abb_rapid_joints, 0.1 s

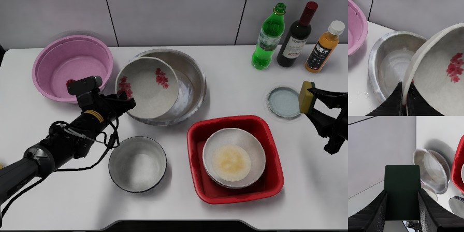R joints -20 61 -47 66 54 26, 307 -256 310, 76 50 -42, -52 8 -85, 35. L joints -22 89 -43 -6 -10 -26, 399 157 171, 79 -29 -55, -2 -90 44, 4. Camera 2 1 846, 45 3 -89, 2 -100 -2
T_ROB_R: MoveAbsJ [-19.6,61.3,-47.0,65.9,54.2,26.0], vmax, fine, tool0;
T_ROB_R: g_MoveTo 34.5;
T_ROB_L: MoveAbsJ [-22.1,88.6,-43.0,-5.8,-10.0,-26.3], vmax, fine, tool0;
T_ROB_L: g_MoveTo 4.2;

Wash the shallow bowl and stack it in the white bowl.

T_ROB_R: g_MoveTo 0.0;
T_ROB_L: MoveAbsJ [-32.1,89.4,-49.1,-11.2,5.3,-34.1], vmax, fine, tool0;
T_ROB_L: g_MoveTo 0.0;
